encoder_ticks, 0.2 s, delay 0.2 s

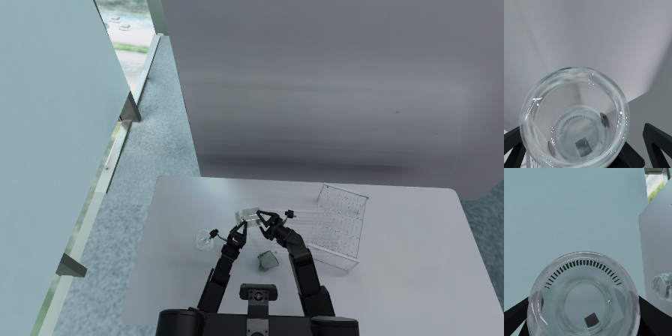R joints -13 6 16 -108 -100 -30 34, 455 -2 313, 60 80 -1, 0 -1 -100, 73. L joints 0 -3 -17 101 81 -16 -5, 429 57 313, 82 -40 41, -47 -6 88, 98. Camera -83 21 1432, 57 1 -82, 4 -100 1
1895,2112,2227,821,911,1712,2432,73,2043,2012,1853,3196,2966,1863,1995,98

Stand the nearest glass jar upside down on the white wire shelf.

1880,2177,2199,810,906,1692,2465,45,1944,1969,1865,3227,2963,1796,2017,100
